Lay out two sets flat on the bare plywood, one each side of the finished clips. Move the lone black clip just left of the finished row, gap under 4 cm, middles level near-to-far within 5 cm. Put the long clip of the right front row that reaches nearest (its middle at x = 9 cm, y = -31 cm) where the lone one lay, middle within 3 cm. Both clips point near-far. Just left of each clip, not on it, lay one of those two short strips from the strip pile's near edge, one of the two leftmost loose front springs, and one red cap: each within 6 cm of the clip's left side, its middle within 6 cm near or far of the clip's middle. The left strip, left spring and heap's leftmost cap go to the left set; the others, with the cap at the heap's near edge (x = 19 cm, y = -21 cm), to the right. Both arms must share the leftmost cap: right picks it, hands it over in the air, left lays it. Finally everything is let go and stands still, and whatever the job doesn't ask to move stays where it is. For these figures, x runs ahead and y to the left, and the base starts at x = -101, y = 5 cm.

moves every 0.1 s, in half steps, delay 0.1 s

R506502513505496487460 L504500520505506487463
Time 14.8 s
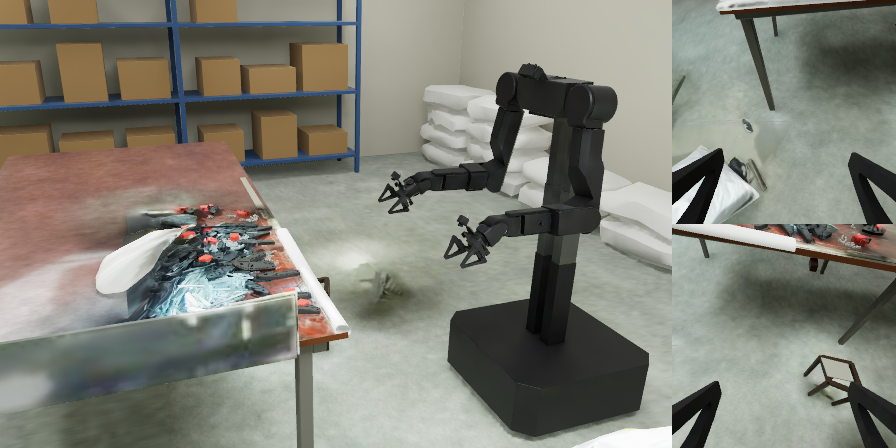C520 R545680797417552480468484593099e654657843 L589684672423554467468512594099e703659703

R514502520509490474460 L508500539508512471463
R508486532510488476460 L500486551508516471476
R500476536512488479479 L493476551508516475500
R500478532510488478500 L491472545508516475500
R503480528510488476500 L494476549507516473500
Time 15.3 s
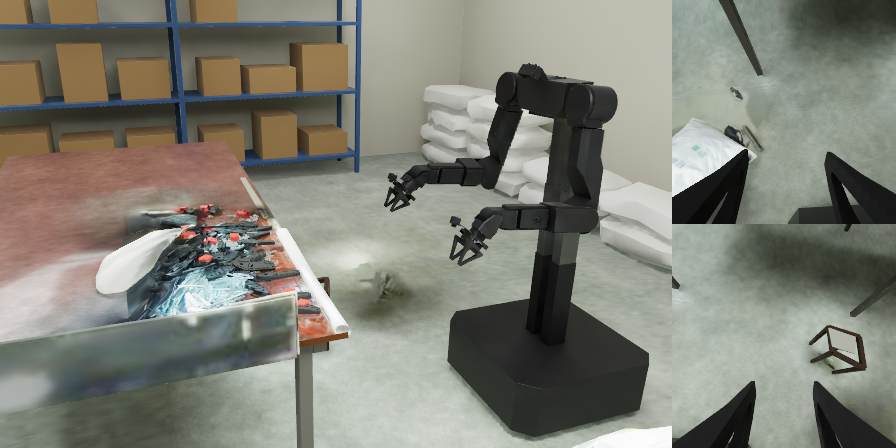C520 R550684803435573479456487589044e650655850 L593687682439577479480511597060e700658702

R504484531512488477500 L493478551507516475500
R502484530510488476500 L493480552509516474500
R505486535511490474500 L494482559512514472500
R506490538511490474500 L493482570512512472500
R509500541511492474500 L496488581511508474500
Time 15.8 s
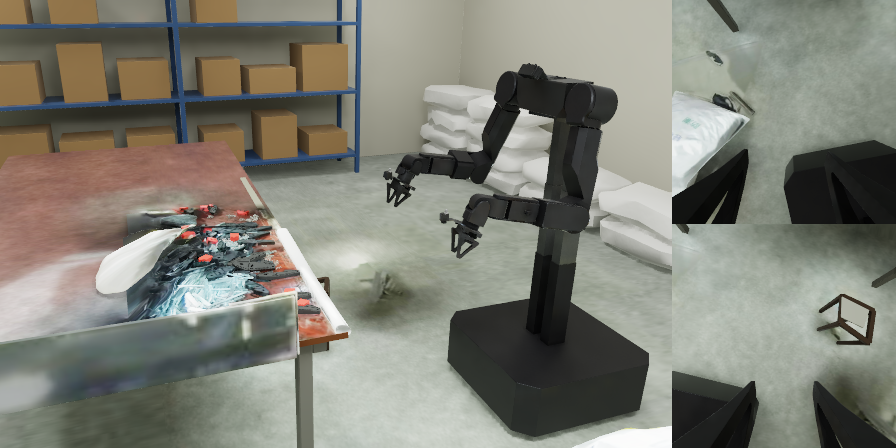C520 R555681811461590481442493581044e642649857 L596685695466594492495507600060e690656698

R510504544511494474500 L497492582511504474500
R505502534508496482500 L496494566510504482500
R507500536510500484500e478470539 L500496551499504485500e436420347
R516502539508500482500e479462548 L516502529491494482500
R520504553515494482500 L514498545489498482500
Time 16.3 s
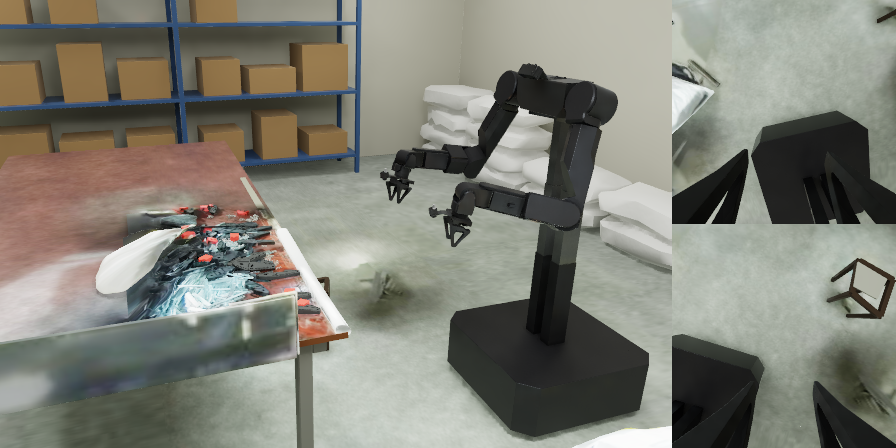C520 R558682819478597485440499580044e638645863 L596684713482598502491496600060e678650689

R511504529508498488500 L505498553499500489500e432448464
R516508529506500489500 L500492544493502496500
R528508543507502486500e495458553 L506494551498486493500
R530510561509506486500e496446568 L510496571501490492500
R524510559516500491500 L498490554499498497500
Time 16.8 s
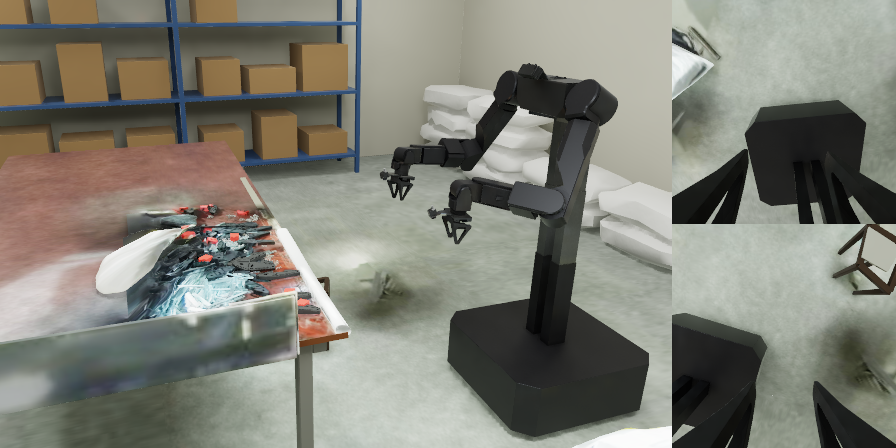C520 R563682831491599493441500581044e636637873 L600686726493600498480501598060e662637680

R527512533507502492500 L499492551501496496500e452478517
R528512518503502492500e502472530 L505496542502494494500e454476516
R528512522504502493500e497460539 L497492539501498498500
R521504532510496495500 L498494535501496496500
R518504517504498495500 L500498530e468482514
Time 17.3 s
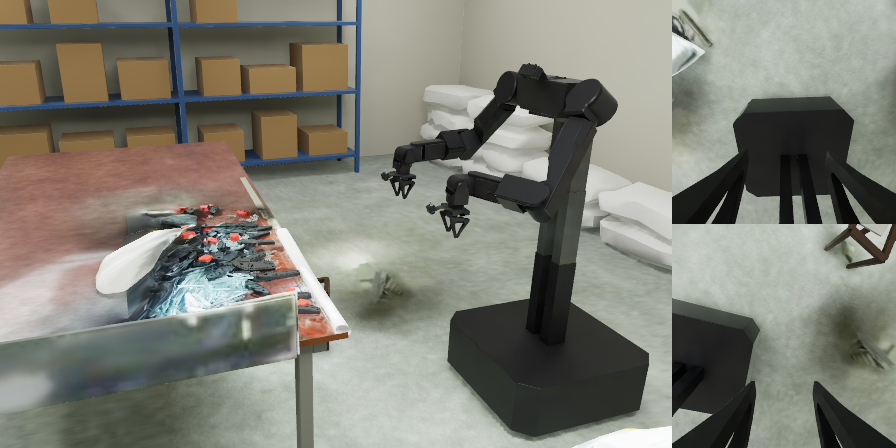C520 R566682840496600499445499584044e635628883 L601685736497600500474499597060e652633684

R521508507 L495498521499498497500e465476509
R521510505e491464526 L492494510
R518506508501498496500e483452530 L495496515501498498500
R513500524510496497500 L500500519501496496500
R504496506503498499500 L499500516e471478509
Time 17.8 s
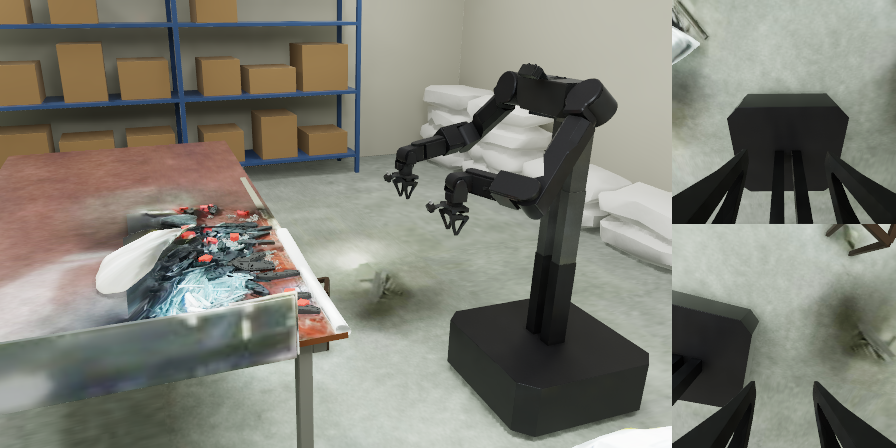C520 R570685843500600500446500584044e634622887 L601684740498600500471500596060e647630686

R502496494e484474509 L498500512e470472502
R501498492e484476509 L488492498495502502500
R497494501504496501500 L493494502
R498496493 L499498504
R497494490 L499498504
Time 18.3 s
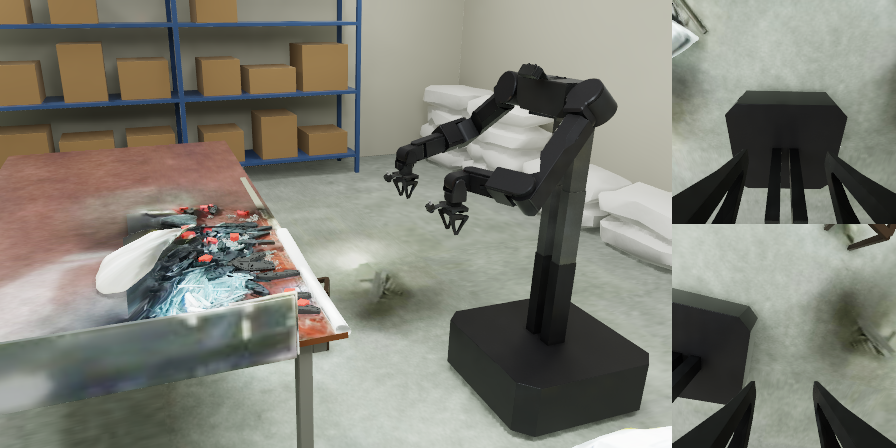C520 R571685844501600501446500584044e632618889 L602685741500600499470500595060e644627687

R497494490 L498498506
R499496491 L496496505
R499498496 L497498503
hold
hold
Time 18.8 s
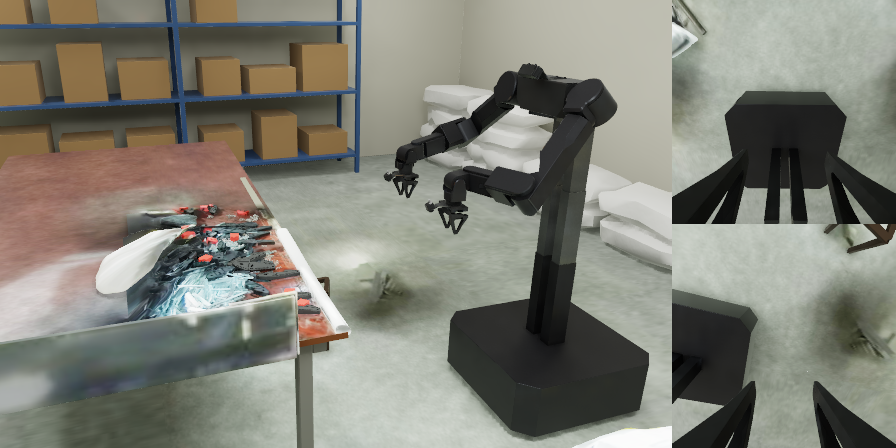C520 R571684843500600500446500584044e632618889 L601684742500600500470500595060e643627687

hold
B505501500
B510501500
B515501500
B518502500
B520502500
B520503500
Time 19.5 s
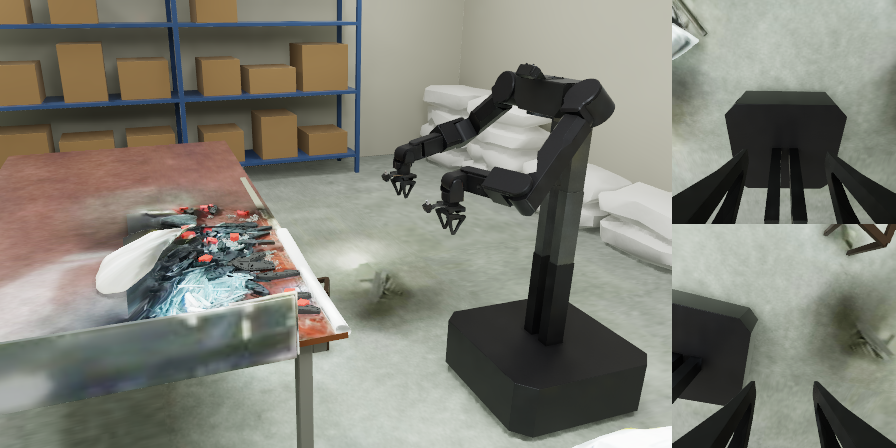C520 R568684842500600500446500584044e630618888 L598684741500600500470500595060e640627687

B520503500
B520503500
B521503500
B521503500
B521503500
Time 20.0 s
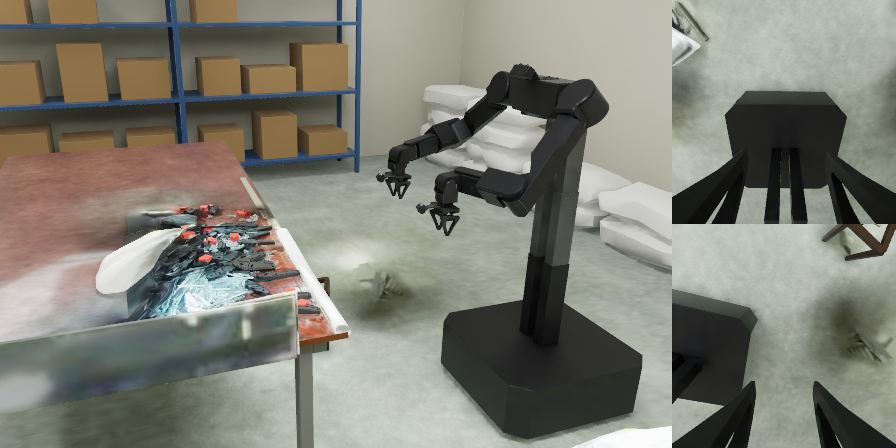C520 R562684840500600500446500584044e624618886 L593684738500600500470500595060e635627684

B521503500
B520503500
B520503500
B520503500
B520503500
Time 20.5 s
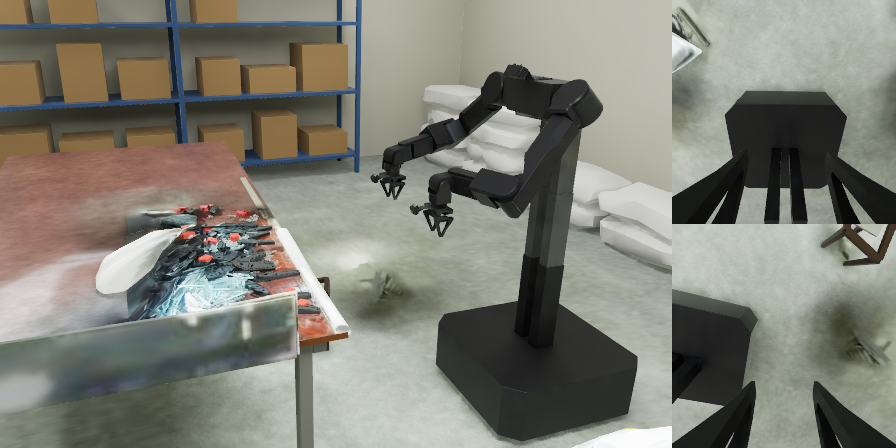C520 R556684837500600500446500584044e618618883 L587684736500600500470500595060e629627681

B520503500
B521503500
B521503500
B521503500
B521503500
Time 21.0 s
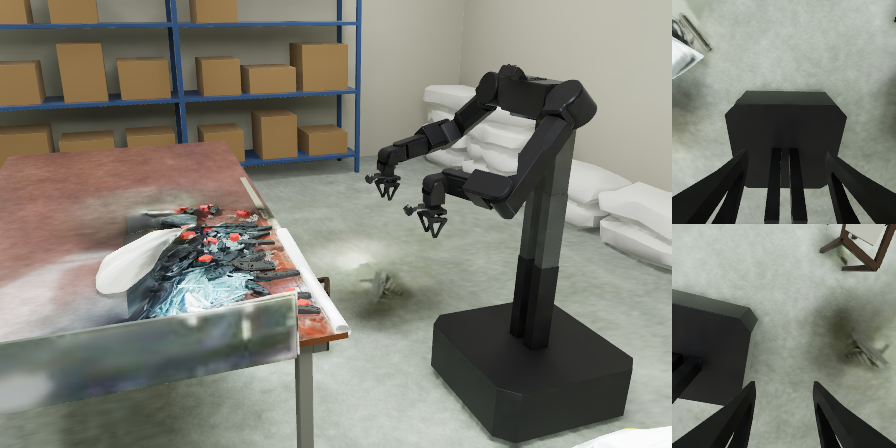C520 R550684834500600500446500584044e612618881 L581684733500600500470500595060e623627679

B520503500
B520503500
B520502500
B520502500
B520502500
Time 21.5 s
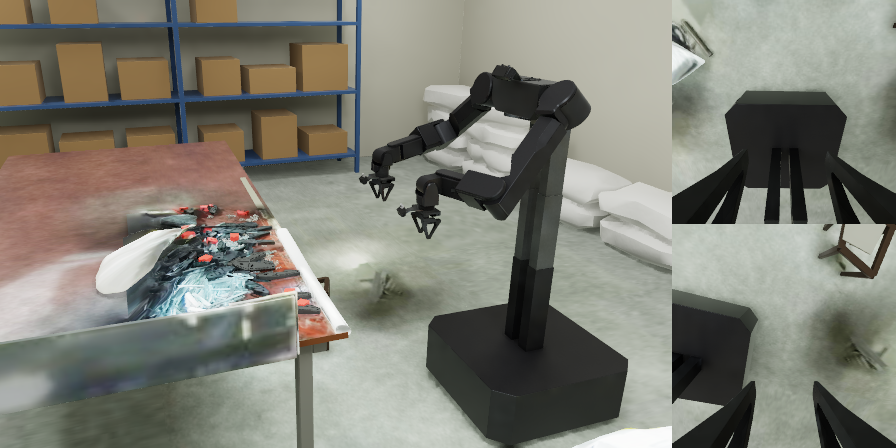C520 R544684832500600500446500584044e606618878 L575684730500600500470500595060e617627676

B520503500
B521503500
B521503500
B521503500
B521503500
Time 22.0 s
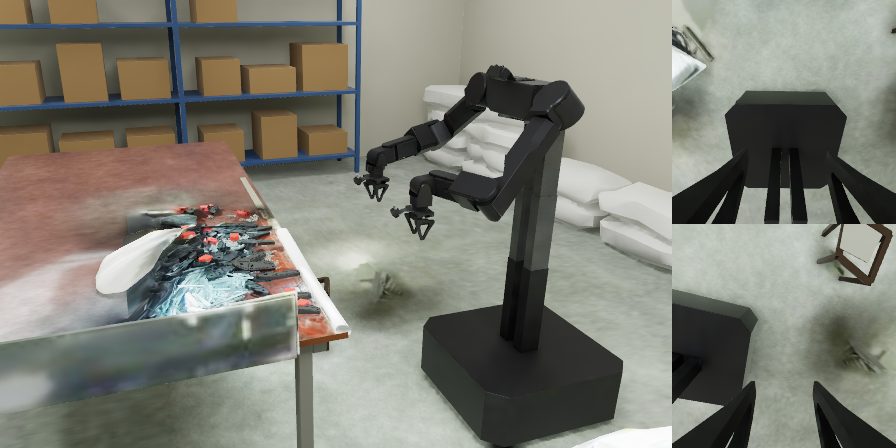C520 R539684830500600500446500584044e601618876 L570684728500600500470500595060e612627674

B520503500
B520503500
B520503500
B520503500
B520503500
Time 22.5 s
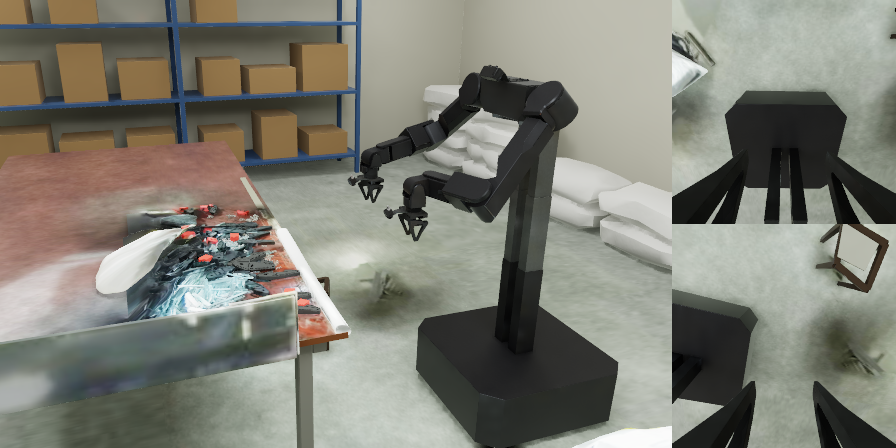C520 R533684827500600500446500584044e594618873 L563684725500600500470500595060e605627671

B521503500
B521503500
B521503500
B521503500
B520503500
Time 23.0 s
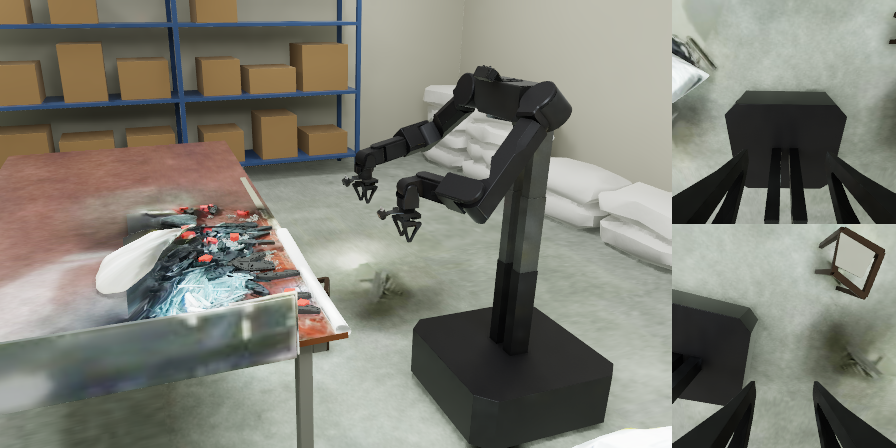C520 R527684824500600500446500584044e589618870 L557684723500600500470500595060e600627669

B520503500
B520503500
B520503500
B520503500
B521503500
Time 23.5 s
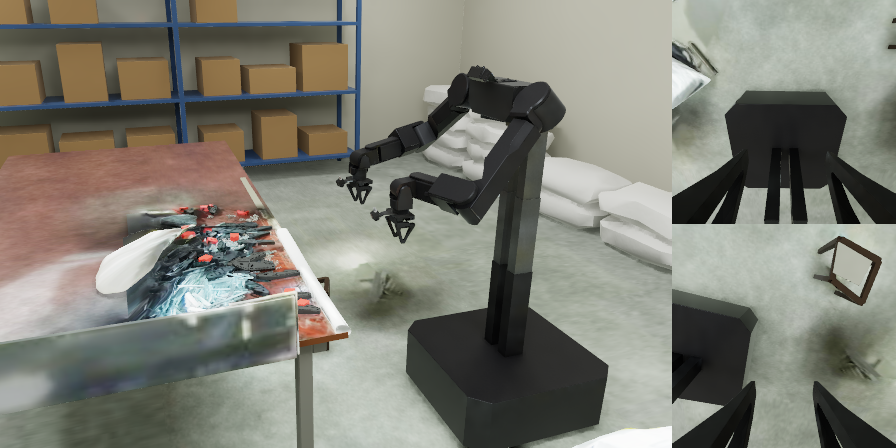C520 R522684822500600500446500584044e583618868 L552684720500600500470500595060e594627666

B521503500
B521503500
B520503500
B520503500
B520503500
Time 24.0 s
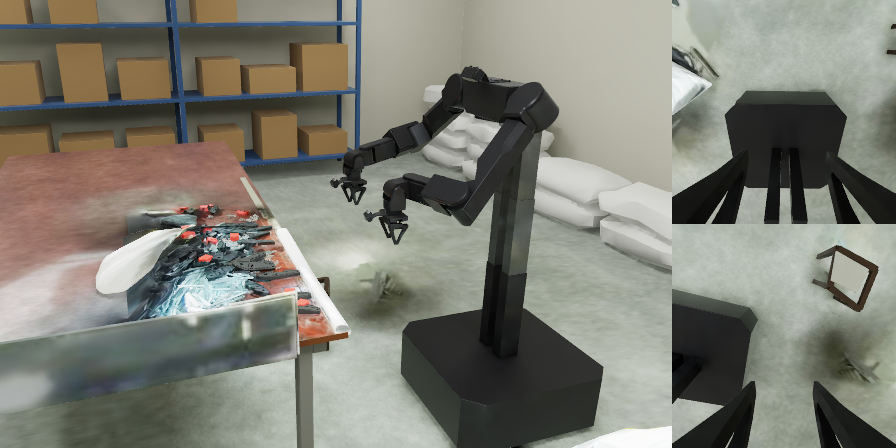C520 R516684819500600500446500584044e578618865 L546684718500600500470500595060e589627664

B520503500
B520503500
B521503500
B521502500
B521502500
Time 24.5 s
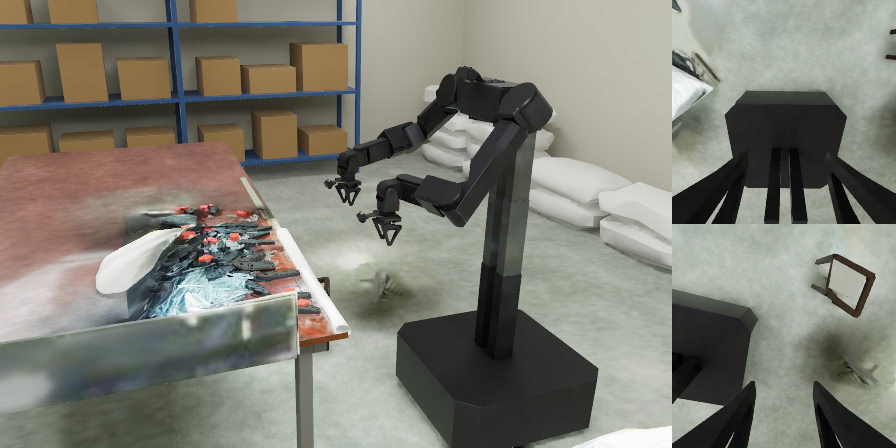C520 R510684817500600500446500584044e572618863 L541684715500600500470500595060e583627661

B520503500
B520503500
B520503500
B520503500
B520503500
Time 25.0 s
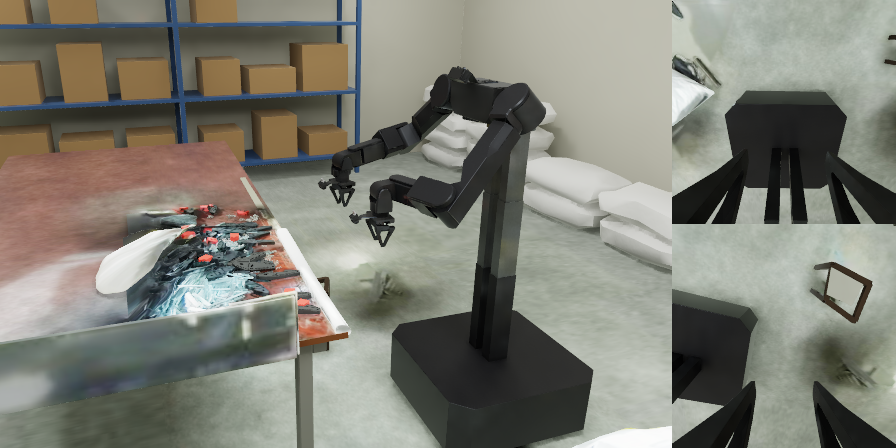C520 R504684814500600500446500584044e565618860 L534684713500600500470500595060e576627659

B521503500
B521503500
B521503500
B521503500
B520503500
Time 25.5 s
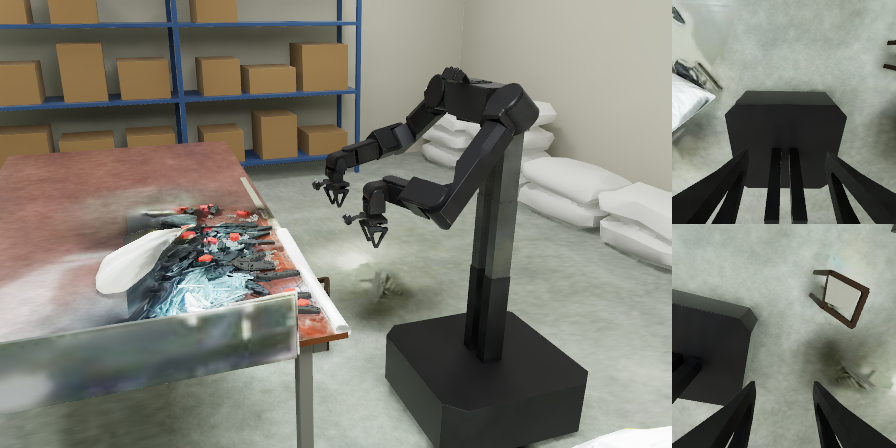C520 R498684811500600500446500584044e560618858 L529684710500600500470500595060e571627656

B520503500
B520503500
B520503500
B520503500
B520503500
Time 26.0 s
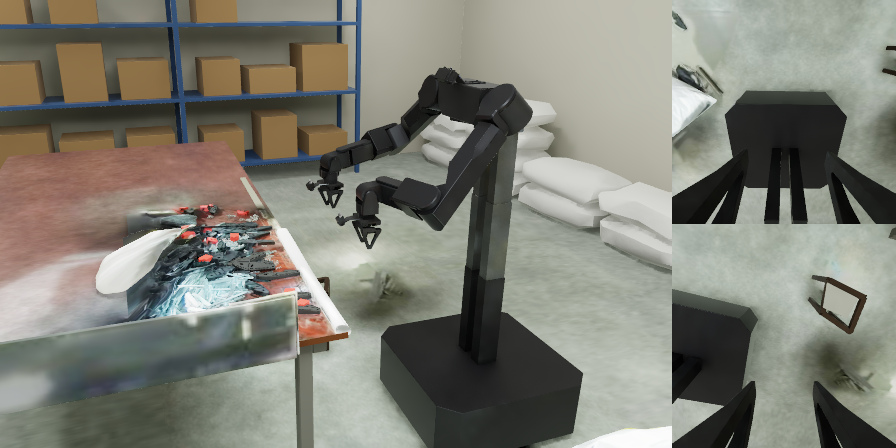C520 R492684809500600500446500584044e554618855 L523684708500600500470500595060e565627653

B521503500
B521503500
B521503500
B521503500
B520502500
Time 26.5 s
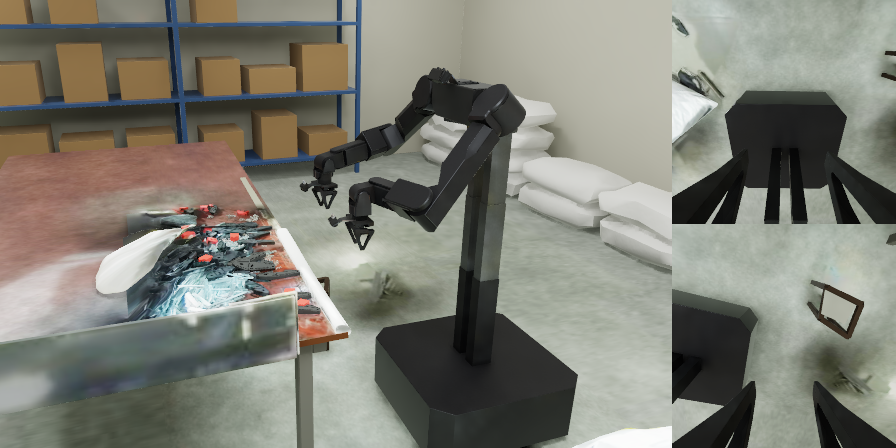C520 R487684807500600500446500584044e549618853 L518684705500600500470500595060e560627651

B520502500
B520503500
B520503500
B520503500
B520503500
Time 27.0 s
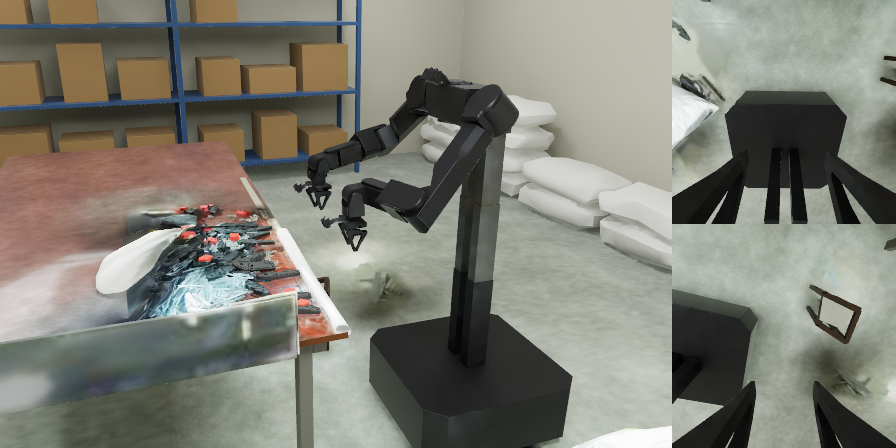C520 R481684804500600500446500584044e543618850 L512684703500600500470500595060e554627649

B520503500
B521503500
B521503500
B521503500
B521503500
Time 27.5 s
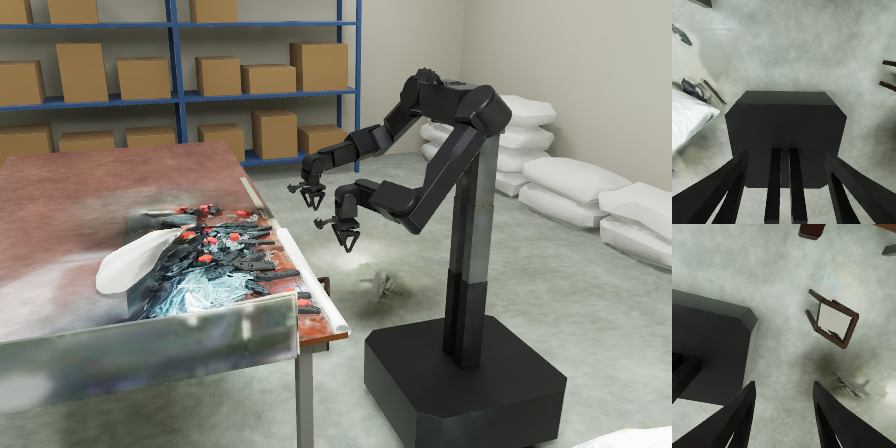C520 R475684802500600500446500584044e537618848 L506684700500600500470500595060e548627646

B520503500
B520503500
B520503500
B520503500
B520503500
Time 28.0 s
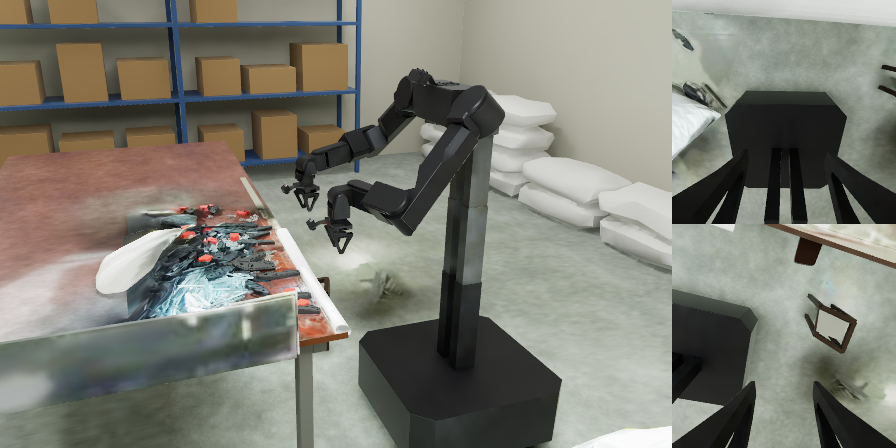C520 R470684799500600500446500584044e531618845 L500684698500600500470500595060e542627644

B520503500
B521503500
B521503500
B521503500
B521503500
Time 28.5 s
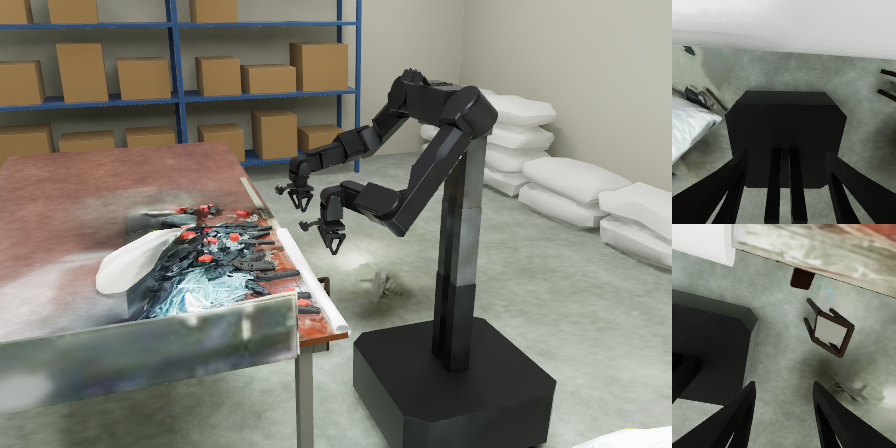C520 R464684797500600500446500584044e526618843 L495684695500600500470500595060e537627641

B520503500
B520503500
B520502500
B520502500
B520503500
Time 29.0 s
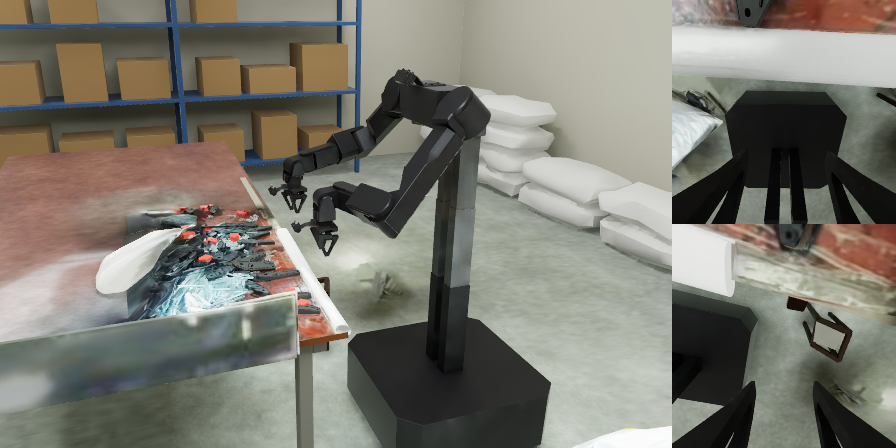C520 R458684794500600500446500584044e519618840 L488684693500600500470500595060e530627638

B521503500
B521503500
B521503500
B521503500
B520503500
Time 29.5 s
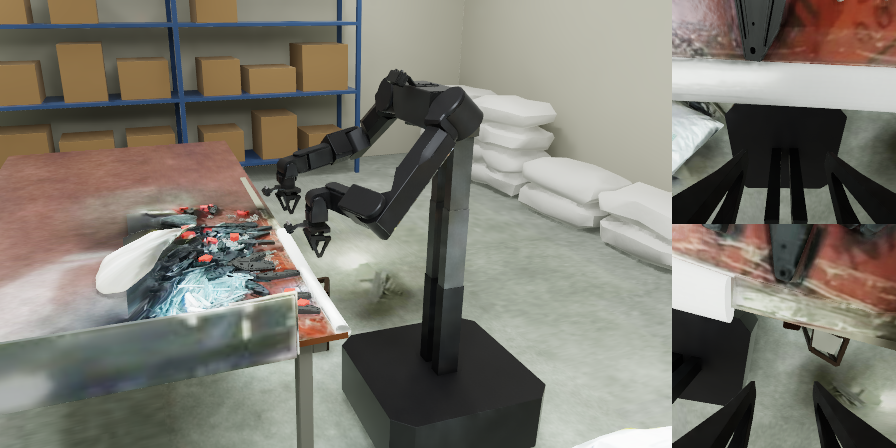C520 R452684792500600500446500584044e514618838 L483684690500600500470500595060e525627636

B520503500
B520503500
B520503500
B520503500
B520503500
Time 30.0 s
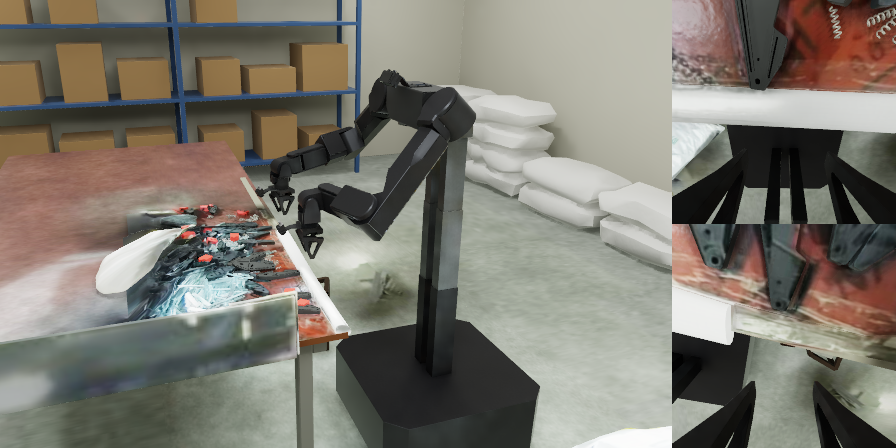C520 R447684789500600500446500584044e508618835 L477684688500600500470500595060e519627634

B520503500
B521503500
B521503500
B521503500
B521503500
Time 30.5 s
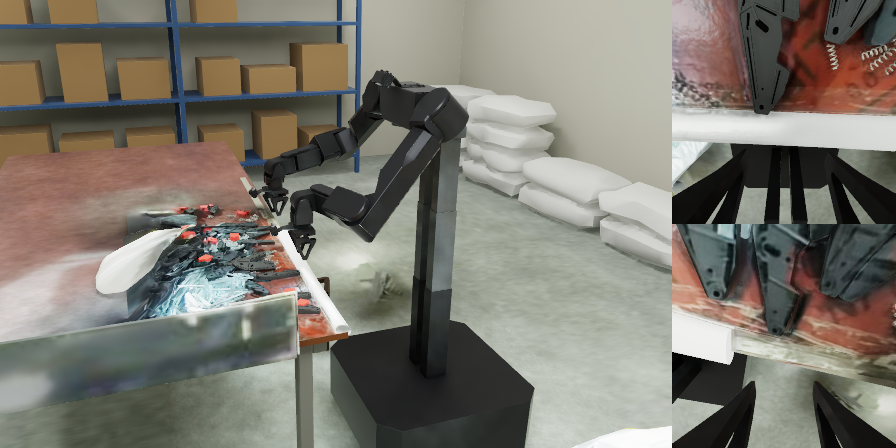C520 R441684787500600500446500584044e503618833 L471684685500600500470500595060e514627631

B520503500
B520503500
B520503500
B520502500
B520502500
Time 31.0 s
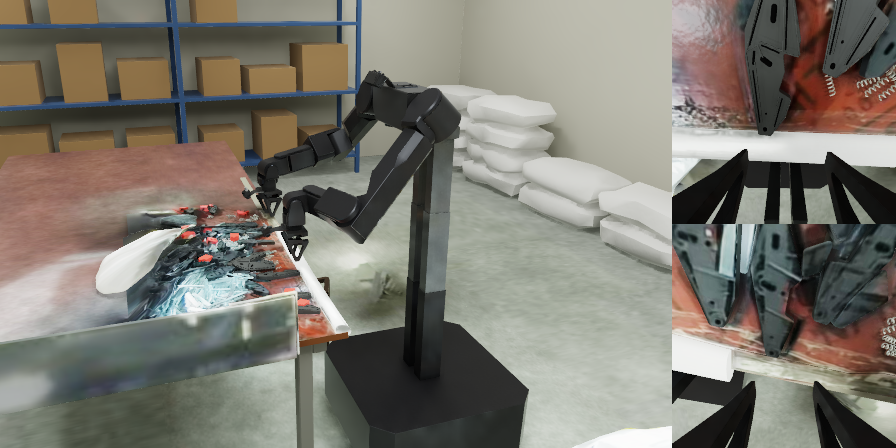C520 R435684784500600500446500584044e497618830 L466684683500600500470500595060e508627628

B520502500
B521503500
B521503500
B521503500
B521503500
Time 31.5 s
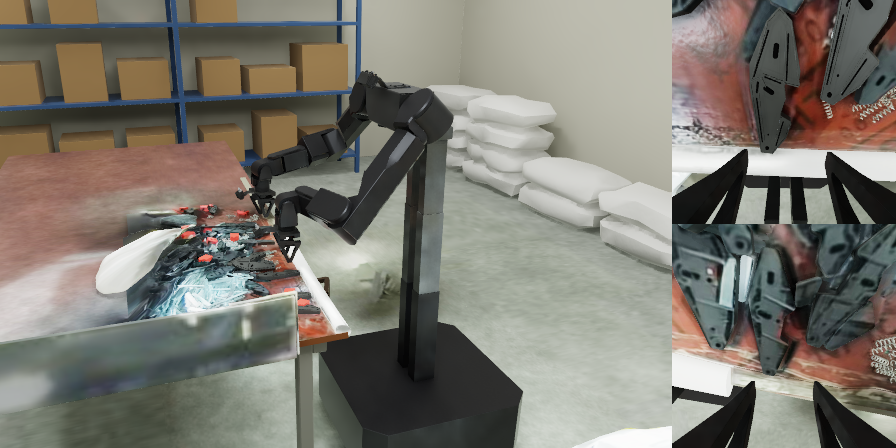C520 R429684782500600500446500584044e491618828 L460684680500600500470500595060e502627626

B520503500
B520503500
B515503500
B510502500
B506502500
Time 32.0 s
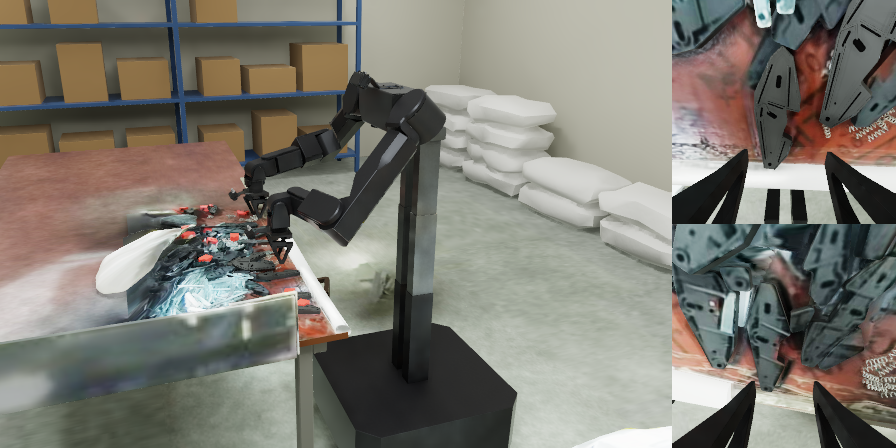C520 R424684779500600500446500584044e486618825 L454684678500600500470500595060e497627624

hold
hold
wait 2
R501508498 L501506498
R502516494500498500500 L501514496
R507520492 L505522491
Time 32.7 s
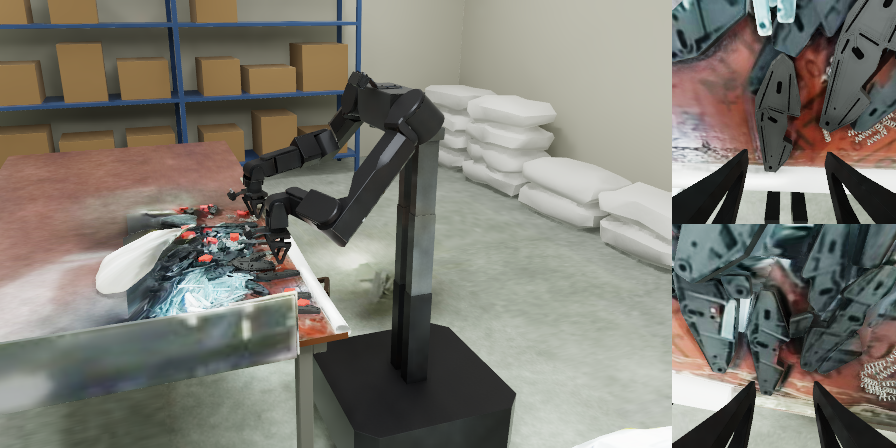C520 R423684779499600500445500584044e485618825 L453685677499600499471500596060e496627623

R513526487498496499500e487488500 L508524488e504498489
R515528486e483484500 L515528488501498498500e506498487
R515524499506496496500 L508522482
R506518502 L506522477
R503520499 L510526478
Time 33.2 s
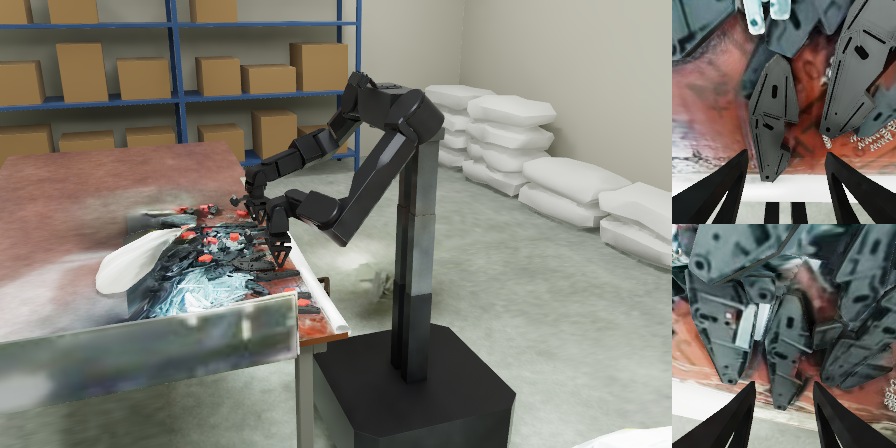C520 R425689775499600499443501582044e483617824 L453688678498600501472499596060e496627623

R506526500 L512530483
R506530500e489496496 L513532487
R507524504e487488500 L510524489e506502494
R505518510 L510520491e504498493
R498514518 L506518489
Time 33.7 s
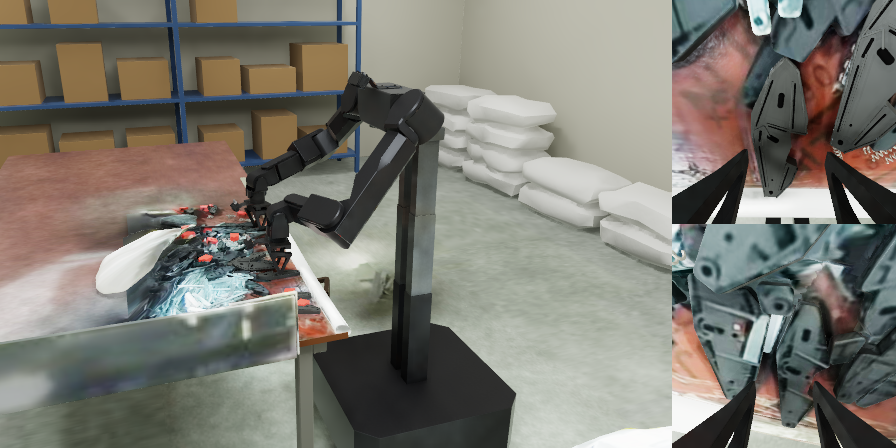C520 R426693772499600499442500581044e481617823 L454693677499600502471498596060e497629623

R499516516 L505516487
R500518513 L506520489
R501520511 L505522491
R501518509 L507522492
R502514505e492494499 L512518496
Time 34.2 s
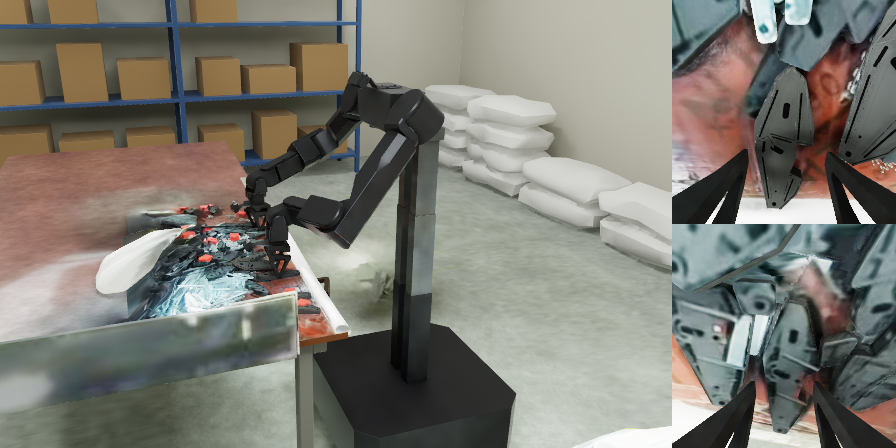C520 R425694774499600499443500582044e480617823 L453695675498600500471500596060e498629623

R503514503e492494499 L512512496
R508514507 L510510497
R509514510 L509508499
R509514510 L507506498
R507512511 L503504497
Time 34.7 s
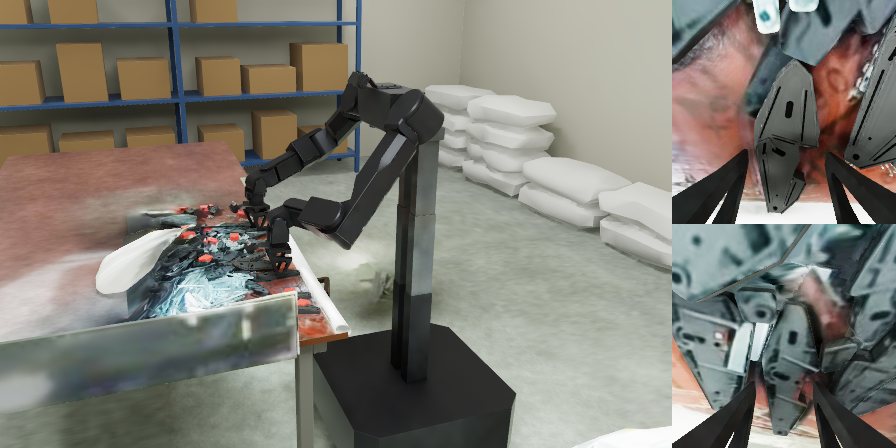C520 R424695774498600499443499582044e479616823 L454696675499600500471500596060e498630623

R505510510
R505510510 L503502499
R506510508
R506510508
R505510510
R505510510
R505510510
R506510508
R506510508
R506510508
R505502510
R505496510
R504498508
R504498508
R502502505
R502506505
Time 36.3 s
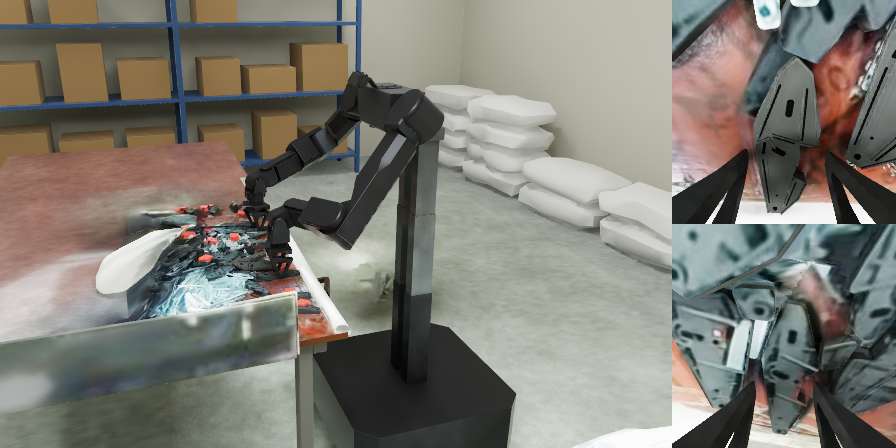C520 R424694774499600499443500582044e479616823 L454696675499600500471500596060e498630623

R502510505
R504512506e493492502
R504512508e493490502
R508512509
R504510508
R504510506
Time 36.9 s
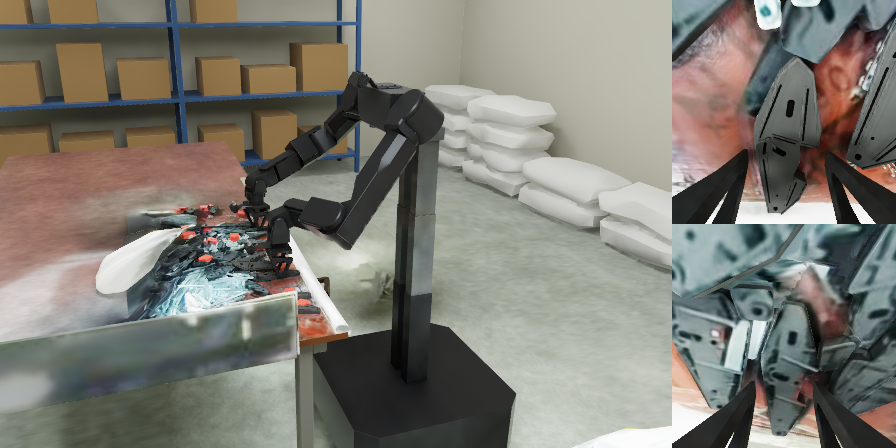C520 R424695774498600499442500582044e478614823 L454696675499600500471500596060e498630623

R506510506
R506510506
R504510506
R504510506
R506510508
R506510508
R504510506
R504510506
R506510506
R508506509
R509500511
R511496512
R511494510
R511500510
R510504501
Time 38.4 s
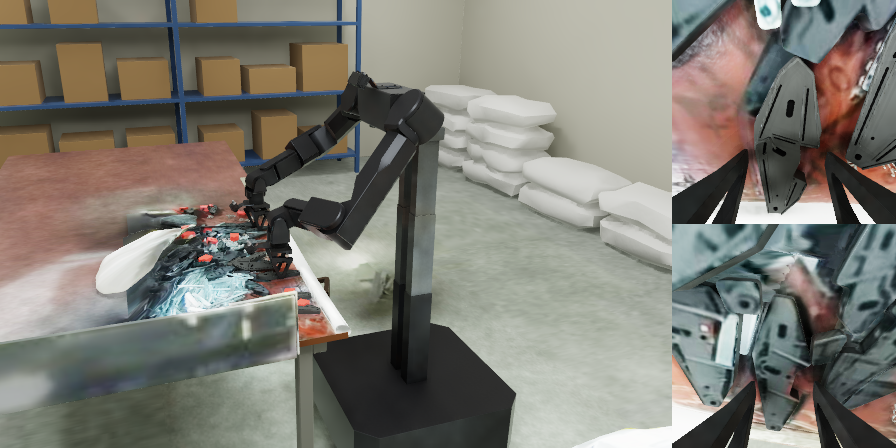C520 R424694776498600500444499583044e478614824 L454696675499600500471500596060e498630623

R510506497
R509510499
R506512496
R504512493
R504510493
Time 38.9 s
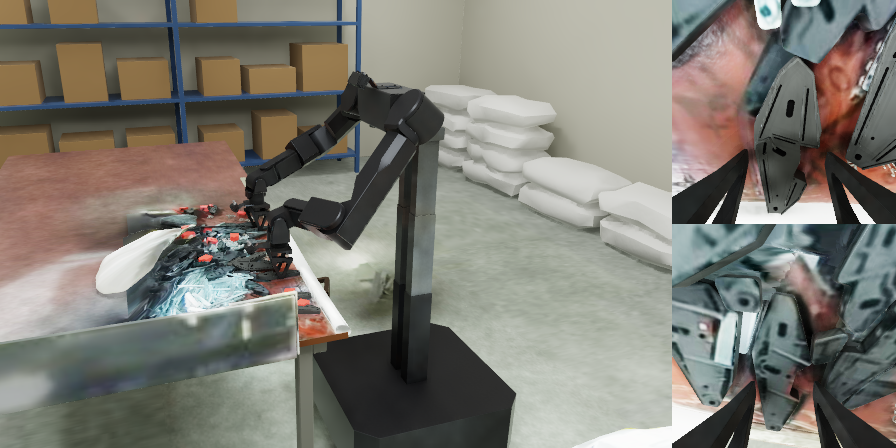C520 R425695776499600500443499582044e478614824 L454696675499600500471500596060e498630623

R504506495e494496498
R503504499e496494501
hold
R490494503
R493496502
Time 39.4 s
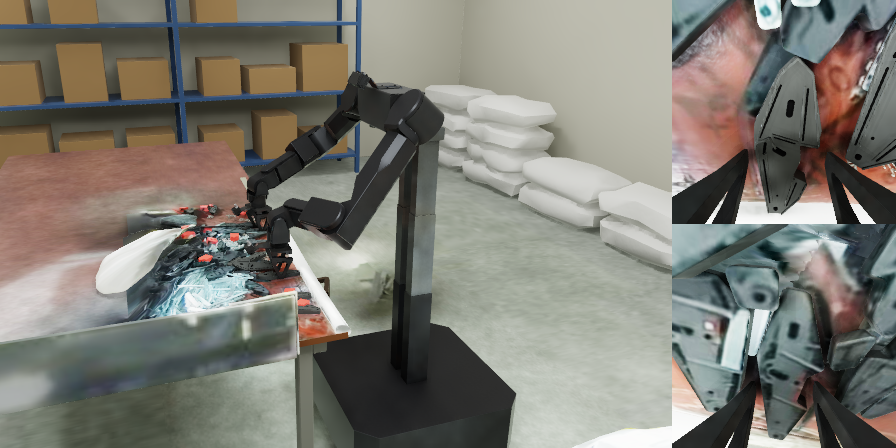C520 R426697775500600500442500582044e478614823 L454696675499600500471500596060e498630623

R497498503
hold
hold
hold
hold
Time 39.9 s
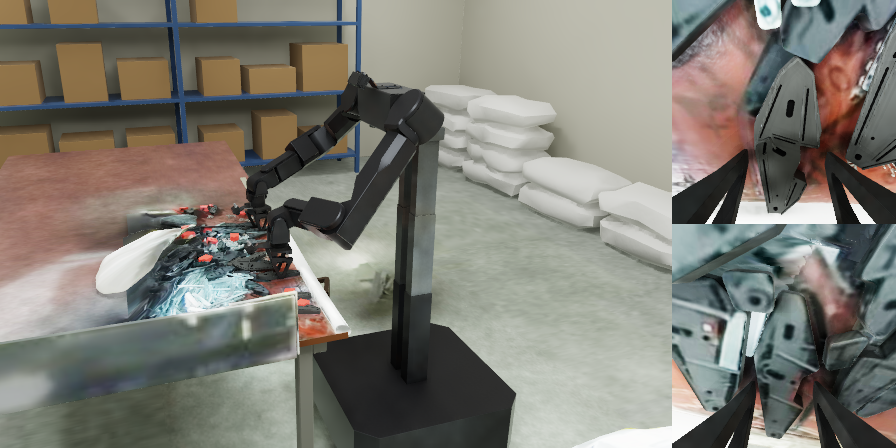C520 R426696775500600500443500582044e478614823 L454696675499600500471500596060e498630623

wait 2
R500500500497498501494 L500500500500502500494
R500500500499498502494 L500500500502502501494
R504502501501500498488 L499500497500500500488
R503502497501500498488 L501500496500500500488
R501502496498500499488 L500500500500500500488
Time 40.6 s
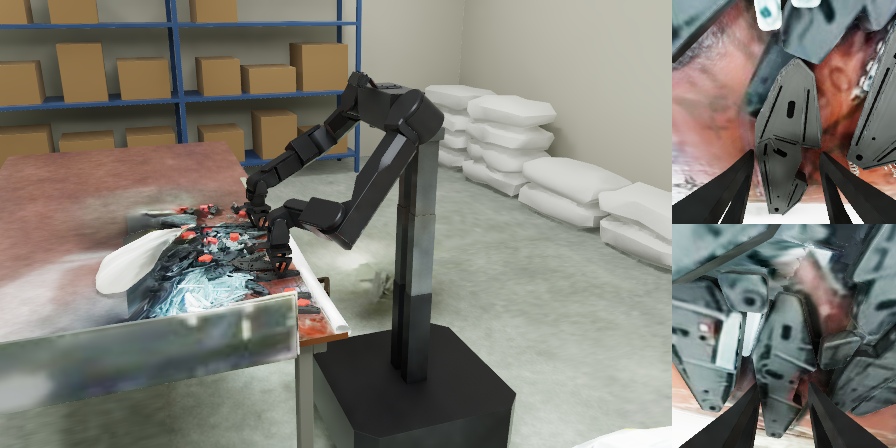C520 R425696775499600500443499582036e478613823 L454696675499600500472500596045e499630623

R501502496498500499488 L500500500500500500488
R503502497500500500494 L500500500500500500488
R503502497500500500494 L500500500500500500488
R503502499500498500494 L499500502500500500488
R503502499500498500504 L500500500500500500494
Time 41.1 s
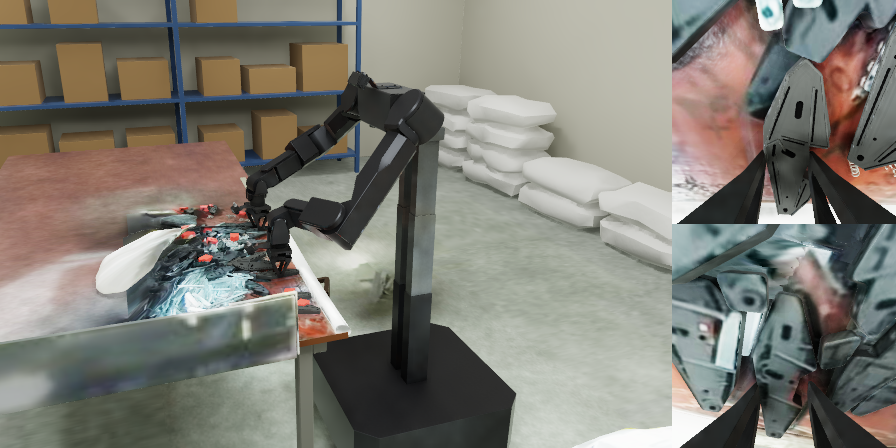C520 R425696775499600500443500582036e478613823 L454696675499600500471500596032e499630623

L499500502500500500494
L500500500500500500494
L499500502500500500504
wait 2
R501486498 L499488502
R501472498 L499478502
R499448496 L497462501
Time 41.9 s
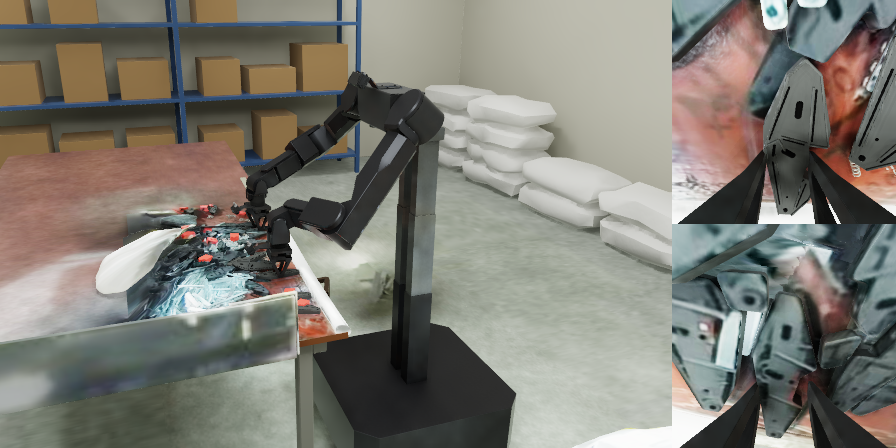C520 R426695775500600500443500582036e478613824 L455696675500600499470501595032e498629622

R499430497 L499450504
R501434471 L503452486501506503500
R507446441 L506460464
R516454417494496504500 L509464444
R517470406492498504500e473512474 L512474445
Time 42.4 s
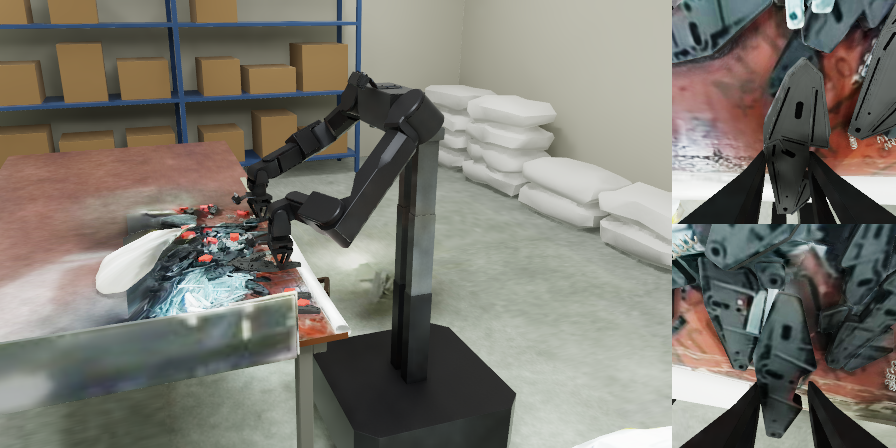C520 R428684772501600503445498583036e478610825 L457688671501600500471500596032e498625617

R521482406495500502500e467516468 L512480447
R524488411 L514486448501500503500
R528494406496498501500 L517488444
R528494406 L514490446e529476451
R526492412496500501500e463518454 L518492447e530476455
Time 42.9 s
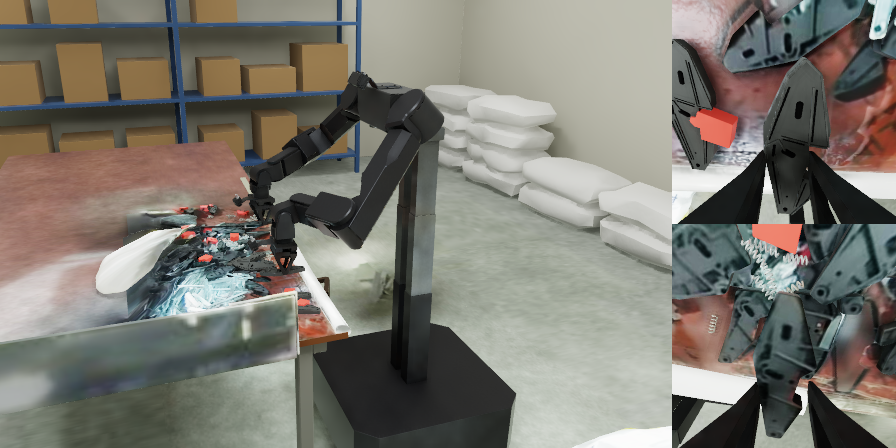C520 R433682754500600502449499586036e472616817 L461686657500600500470500595032e505621606

R523492413495502502500e456510449 L514490441499498504500
R523490415 L513490443
R528494410496498501500 L514492446
R531494409496500499500 L520496448
R526492412496500501500e456506432 L522498446
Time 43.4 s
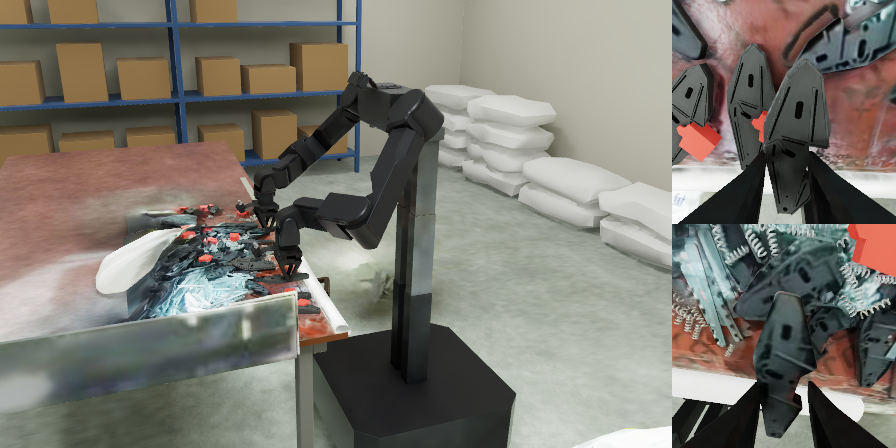C520 R439682734500600501453499589036e464622803 L465686642499600499469501595032e515616595

R521490414495500502500e450496430 L521496446500498500500
R521488420499498502500 L519494445
R526494416497500501500 L521496446502498501500
R529498415498502499500 L521496446
R523496419e463496416 L521496444500496500500
